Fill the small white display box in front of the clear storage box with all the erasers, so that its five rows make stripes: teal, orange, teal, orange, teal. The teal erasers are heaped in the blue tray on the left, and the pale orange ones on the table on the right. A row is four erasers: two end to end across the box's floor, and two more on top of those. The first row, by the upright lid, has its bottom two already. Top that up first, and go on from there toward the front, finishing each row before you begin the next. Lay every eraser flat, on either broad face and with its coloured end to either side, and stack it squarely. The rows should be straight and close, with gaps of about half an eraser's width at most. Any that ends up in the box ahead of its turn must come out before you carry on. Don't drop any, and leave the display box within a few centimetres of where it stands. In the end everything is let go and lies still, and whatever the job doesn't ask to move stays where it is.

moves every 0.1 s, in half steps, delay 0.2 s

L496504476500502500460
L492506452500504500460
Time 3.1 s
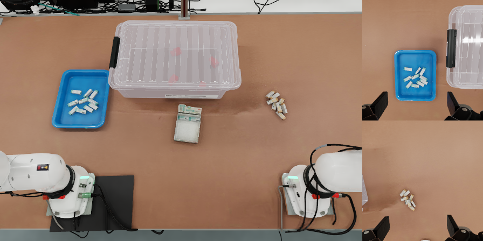C570 R652630401500600497599500487089e638591291 L382634402500600503600501500090e373590284

L484526432500512500460
L476542416502518500473
L470556408502524500489
L476546424504520498500
L478558436504522498500
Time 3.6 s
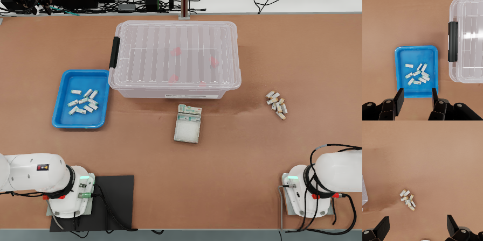C570 R652630401500600497599500487089e638591291 L380638396498600501600502494045e373590279

L480568448506526498500
L478584454504530498500
L482570462504524496500
L482574466504526496500
L482574470504528496500
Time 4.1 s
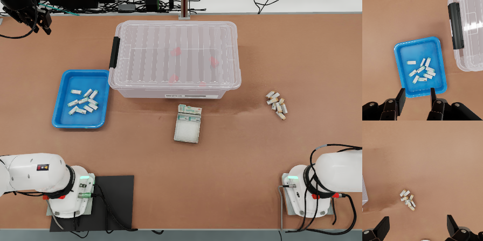C570 R652630401500600497599500487089e638591291 L375650388498600500598502480042e373589268

L482582472504532496500
L488566474504526498500
L488568478506526498500
L488572480506528498500
L484580482506532498500
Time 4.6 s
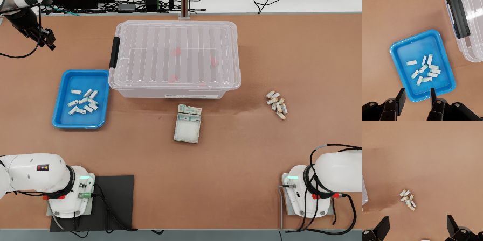C570 R652630401500600497599500487089e638591291 L371665385499600500594501465042e373589265

L486564482504526498500
L484568486504526500500
L484570490504528500500
L480580494504532500500
L482568496504528500500
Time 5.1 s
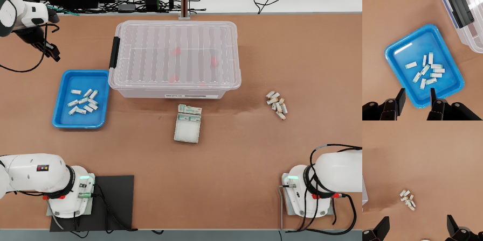C570 R652630401500600497599500487089e638591291 L369679383500600500587500451042e372589264

L480574500504528502500
L480578504502530502500
L478588508502532502500
L480574506502528502500
L478578508502530504500
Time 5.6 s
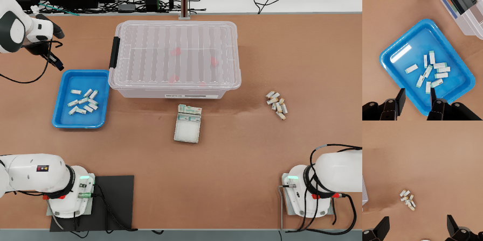C570 R652630401500600497599500487089e638591291 L366693383501600501578500437042e371589266

L478580508502532504500
L478584510502534504500
L476592508500540502500
L474596508500544502500
L480576508500536502500
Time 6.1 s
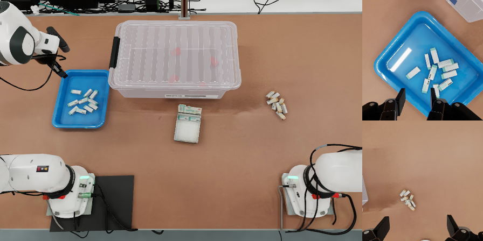C570 R652630401500600497599500487089e638591291 L363708384501600502565501424042e370589274

L482572508500540504500
L484570510502544502500
L484568510502550502500
L482570508502552502500
L484564506502552502500
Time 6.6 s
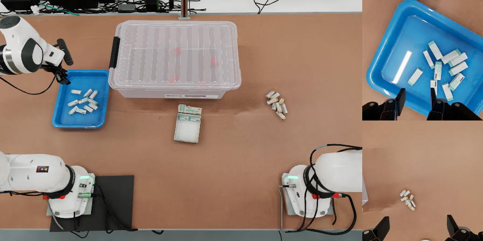C570 R652630401500600497599500487089e638591291 L360723385501600501544500410042e369590284

L488558506502552500500
L492538504502538500500
L494532504502536500500
L496526504502536500500
L496520506502532498500
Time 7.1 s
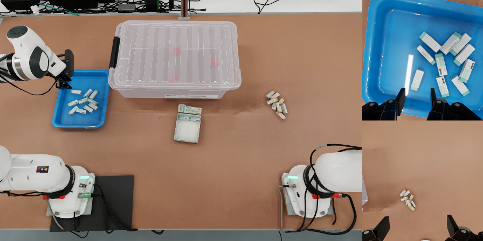C570 R652630401500600497599500487089e638591291 L358734385500600500516500401042e369592293

L496520504502532498500
L494520506502532498500
L494520506502534498500
L492522506502530498500
L492522506502526500500
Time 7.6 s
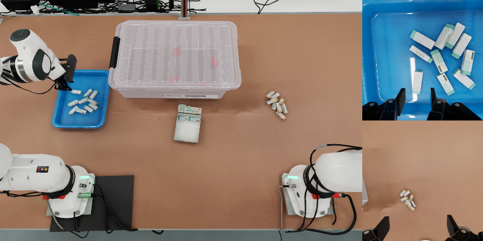C570 R652630401500600497599500487089e638591291 L357738385500600500495500400042e368593296

L490518506502518500500
L492512506502512500500
L492506506502506498500
L492500508
L494498508
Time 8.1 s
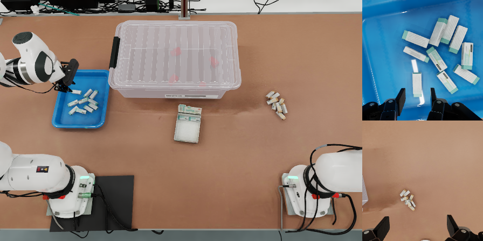C570 R652630401500600497599500487089e638591291 L357741385500600500483500401042e368594299

L494498508
L496498508
L498500506
hold
hold
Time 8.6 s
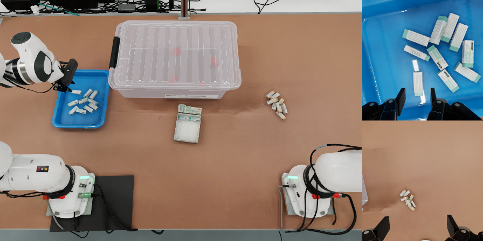C570 R652630401500600497599500487089e638591291 L356741386501600500482501402042e368594299

hold
hold
hold
hold
hold
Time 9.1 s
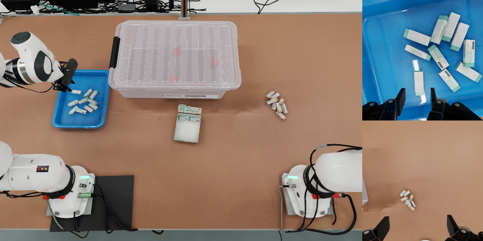C570 R652630401500600497599500487089e638591291 L356741386501600501482501402042e368595300

hold
L496518502502498502500
L492534506504498504500
L490550508504496504500
L490558504502494504500
L492546500500494504500
L494536498500494502500
L496528500500494502500
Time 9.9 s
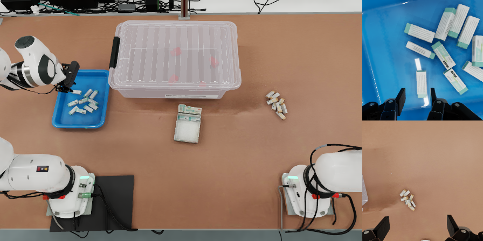C570 R652630401500600497599500487089e638591291 L355747388499600503482503402042e368597305

L498516502500494502500
L500514500500494502500
L500514500500494502500
L500510500
L502512500
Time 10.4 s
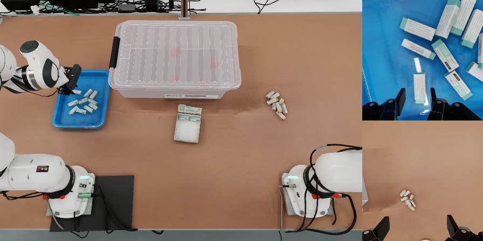C570 R652630401500600497599500487089e638591291 L355752388499600503483502402042e368599309

L502514500
L502516498498494500500
L502516494496494500500
L504512496498494500500
L504506498
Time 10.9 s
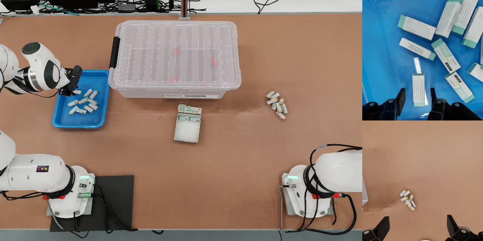C570 R652630401500600497599500487089e638591291 L354755387498600502483502401042e368600311

L504502498
hold
hold
hold
hold
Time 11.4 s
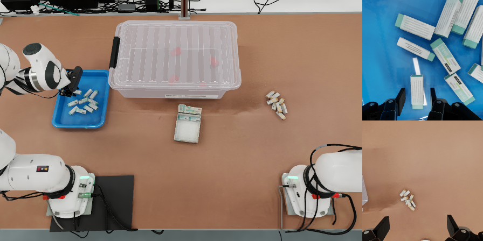C570 R652630401500600497599500487089e638591291 L354756387498600502484501401042e368601312

hold
hold
hold
hold
hold
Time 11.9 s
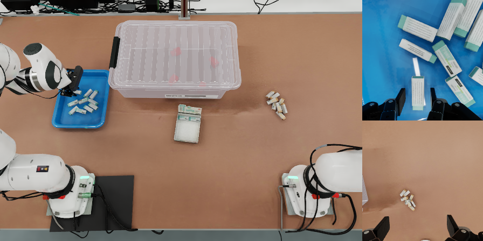C570 R652630401500600497599500487089e638591291 L355756387499600502486501401042e368601312

hold
L498500498500500500460
L498500498500502500460
L498500498500502500461
L500500498500502500478
L500500498500502502482
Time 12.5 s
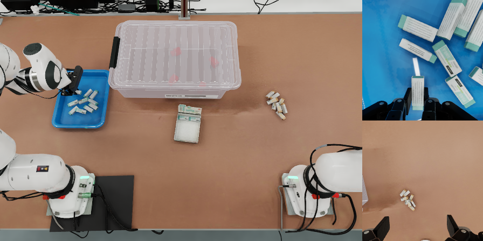C570 R652630401500600497599500487089e638591291 L355756387499600502486501401021e368601312

L500500498500502502482
L500476498500502500482
L500452498
L518416484
L536382466498498500490
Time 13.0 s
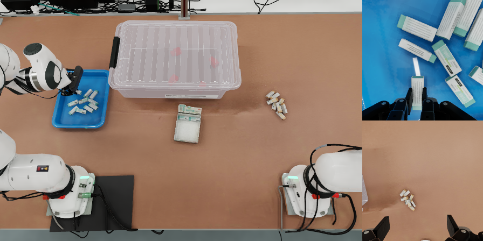C570 R652630401500600497599500487089e638591291 L355756387498600502485502401018e368600311

L558392444
L576414426
L586444416496498498490
L566470428
L564480432
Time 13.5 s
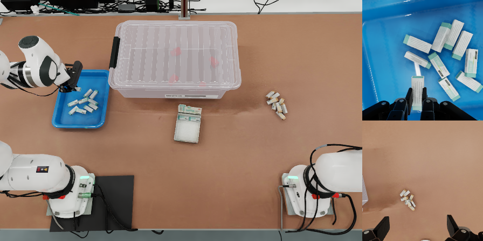C570 R652630401500600497599500487089e638591291 L362742384498600502485502401018e369594299

L564480436
L572478432
L560478444498498498490
L560474440
L562472438
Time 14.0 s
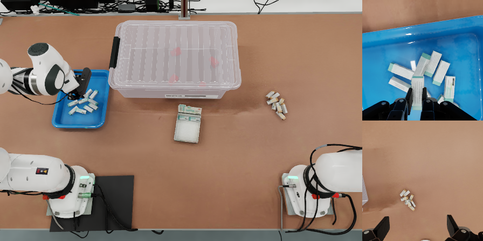C570 R652630401500600497599500487089e638591291 L374741373499600501486500401018e371591289

L572472432
L562474442
L566474440
L570474440498494498490
L580474434498494498490
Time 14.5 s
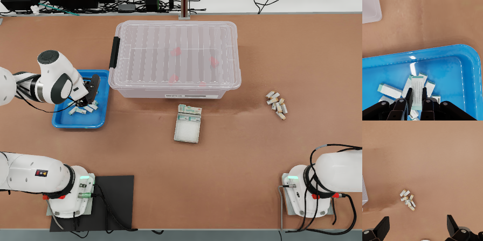C570 R652630401500600497599500487089e638591291 L385739364498600501485501401018e373590281

L566476444498494498490
L570476444498496496490
L572476444498494496490
L582476442498494496490
L568476452
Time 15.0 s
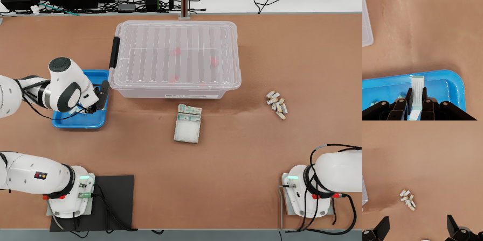C570 R652630401500600497599500487089e638591291 L397738356498600501486501401018e374589274

L572476452
L576476454
L586478450
L570480456
L576478460
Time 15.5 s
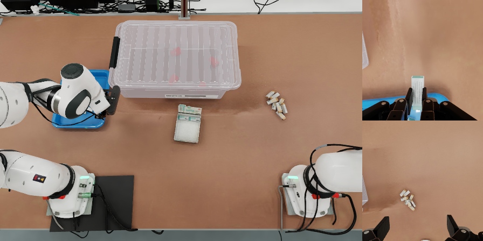C570 R652630401500600497599500487089e638591291 L410737349499600501487501401018e375589270

L580478464496496498490
L594476464496494498490
L580478470496496498490
L586480472496496498490
L592486476494496498490
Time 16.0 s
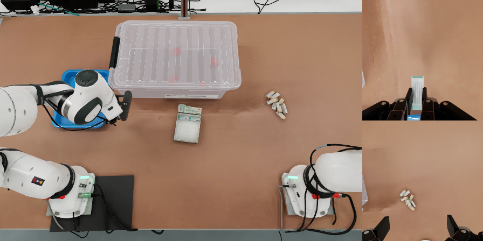C570 R652630401500600497599500487089e638591291 L423736342498600502487502401018e377589268

L604488474494494498490
L590492478492496498490
L594498480490496498490
L598500484490496498490
L608500486490496500490
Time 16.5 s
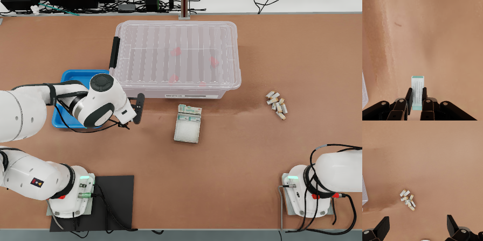C570 R652630401500600497599500487089e638591291 L437733339499600504488504401018e379590268

L590500488492498500490
L594502490492498502490
L596502494492498502490
L606502494492498502490
L588502494492498502490
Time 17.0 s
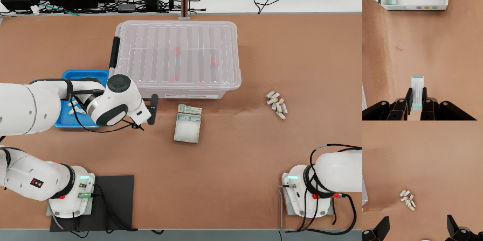C570 R652630401500600497599500487089e638591291 L451733338500600503489503401018e383590275

L592504496494498502490
L594504498498498502490
L596502498
L604504498506496500490
L608506500514496500490
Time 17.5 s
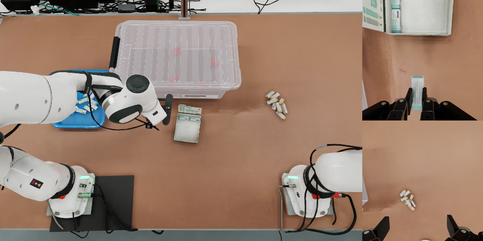C570 R652630401500600497599500487089e638591291 L466733338501600504490504401018e389592284

L586506498512496500490
L584508500516496498490
L582510506522496496490
L582512512528496496490
L584514510530496494490
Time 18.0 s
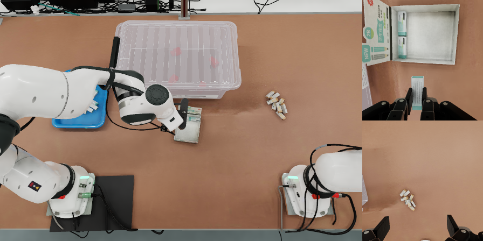C570 R652630401500600497599500487089e638591291 L481733337501599515490515402018e394595291

L578516508530496494490
L570516512530496494490
L552514512522496496490
L544514516522496496490
L536512522524494498490
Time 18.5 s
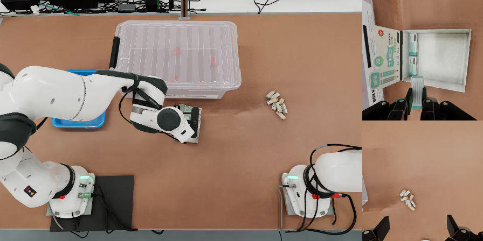C570 R652630401500600497599500487089e638591291 L493735337505594534492535407018e401598293

L530508524524494500490
L528508520524494500490
L528510518524494500490
L526510520526494498490
L522514520522494498490
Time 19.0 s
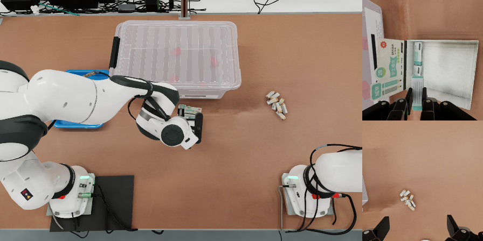C570 R652630401500600497599500487089e638591291 L497737338508589546493546412018e406601294

L520516520520494498490
L516514520516496500490
L514508520512496500490
L514502520508496502490
L512498520508496502490
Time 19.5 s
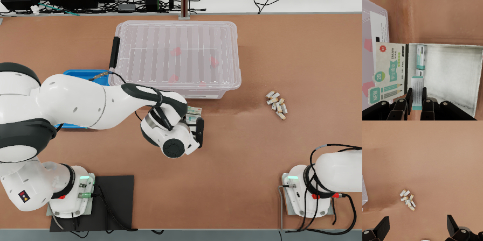C570 R652630401500600497599500487089e638591291 L499740338509583555495555417018e410602294

L512496520508496502490
L510496518506496502490
L510500512504496500490
L508502506
L504504502
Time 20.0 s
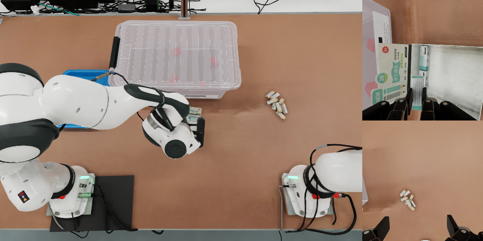C570 R652630401500600497599500487089e638591291 L500740340508582557495557418018e411603294

hold
hold
hold
L498496500
L498496500
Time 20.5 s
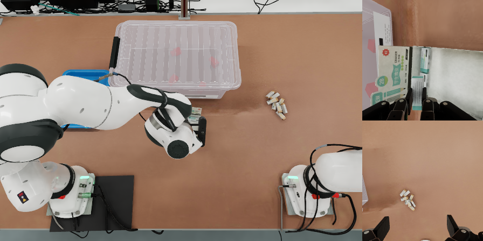C570 R652630401500600497599500487089e638591291 L501740341507582557496558418018e412604294

L498496500
L498496500
L498496500
L498496500
L498502508
L500508516
L502512520
L504516520500502498490
L506516514
L508522510
L510528508
L512530508
